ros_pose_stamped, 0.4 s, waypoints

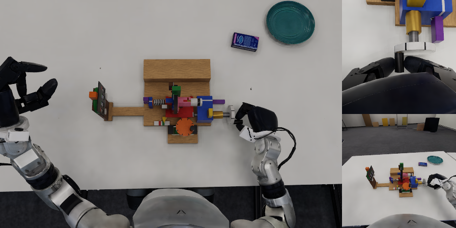R 302 -190 54, 6 50 -86, 100 2 8, 12, tips -19 71 117, -18 99 118, -53 46 56. L 317 262 391, 59 -79 -15, 46 18 87, 25, tips 7 67 123, 13 107 122, 51 52 62. Camera 147 23 832, 22 1 -98, 3 -100 0
right_pose: {position: {x: 0.3022, y: -0.1903, z: 0.0542}, orientation: {x: -0.669, y: -0.696, z: -0.209, w: 0.156}}
right_gripper: {position: 0.0121}
right_thumb: {thumb_x: -0.0185, thumb_y: 0.0709, thumb_z: 0.1174}
right_index: {index_x: -0.0185, index_y: 0.0992, index_z: 0.1177}
right_middle: {middle_x: -0.0526, middle_y: 0.0464, middle_z: 0.0558}
left_pose: {position: {x: 0.3172, y: 0.2617, z: 0.3914}, orientation: {x: 0.638, y: 0.409, z: 0.046, w: 0.651}}
left_gripper: {position: 0.0248}
left_thumb: {thumb_x: 0.0073, thumb_y: 0.0669, thumb_z: 0.1235}
left_index: {index_x: 0.0127, index_y: 0.1070, index_z: 0.1216}
left_middle: {middle_x: 0.0508, middle_y: 0.0521, middle_z: 0.0617}

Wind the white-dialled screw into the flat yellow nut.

right_pose: {position: {x: 0.3227, y: -0.1860, z: 0.0747}, orientation: {x: -0.663, y: -0.701, z: -0.213, w: 0.154}}
right_gripper: {position: 0.0000}
right_thumb: {thumb_x: -0.0186, thumb_y: 0.0708, thumb_z: 0.1174}
right_index: {index_x: -0.0186, index_y: 0.0994, index_z: 0.1177}
left_pose: {position: {x: 0.3172, y: 0.2617, z: 0.3914}, orientation: {x: 0.638, y: 0.409, z: 0.047, w: 0.651}}
left_gripper: {position: 0.0301}
left_thumb: {thumb_x: 0.0073, thumb_y: 0.0671, thumb_z: 0.1234}
left_index: {index_x: 0.0125, index_y: 0.1062, index_z: 0.1214}
